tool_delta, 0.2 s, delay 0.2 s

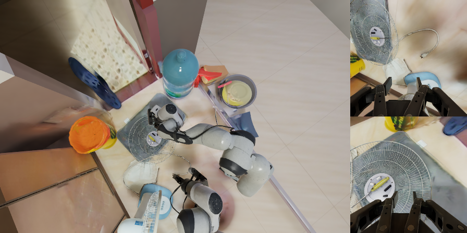R -172 1058 134, -43 90 -10, -13 5 99, 39. L 22 878 -261, -39 92 -3, 73 29 -62, 61. Camera 1191, 0 99 17, 100 0 0

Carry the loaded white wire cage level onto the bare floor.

R513563519507493502505 L522465564501491527495
